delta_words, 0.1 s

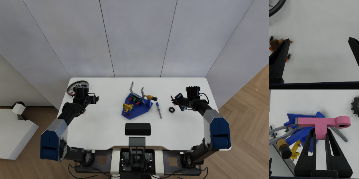R 256 822 469, -42 75 51, 49 66 -56, 16. L -293 777 476, 1 71 70, 100 -1 -1, 95. Camera 951, -1 82 57, 100 1 0

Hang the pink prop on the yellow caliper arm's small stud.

R left 19 down 2 near 11 tipaway 4 ccw 8 tipright 4 close 16 L right 0 tipaway 0 open 2
